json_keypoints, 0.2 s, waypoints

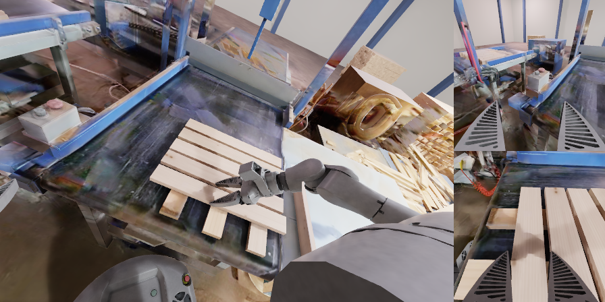R 324 -285 36, 36 50 -79, 82 -57 1, 75. L 350 253 194, 93 -2 -38, -2 -100 0, 119. Base. Head -29 51. Camera 68 -4 613, 54 -48 -69, -35 -87 33
{"right": {"points": [281.3, -345.0, 130.4, 285.1, -258.0, 35.2, 363.0, -311.9, 36.2]}, "left": {"points": [238.9, 255.0, 239.6, 348.6, 183.2, 194.6, 351.4, 322.1, 194.2]}, "base": [0.0, 0.0, 0.000], "head": [-0.500, 0.887]}

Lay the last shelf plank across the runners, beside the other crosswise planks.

{"right": {"points": [281.6, -356.5, 189.1, 283.7, -268.6, 94.4, 362.1, -323.2, 93.7]}, "left": {"points": [238.9, 255.0, 239.5, 348.6, 183.2, 194.5, 351.4, 322.1, 194.0]}, "head": [-0.500, 0.881]}
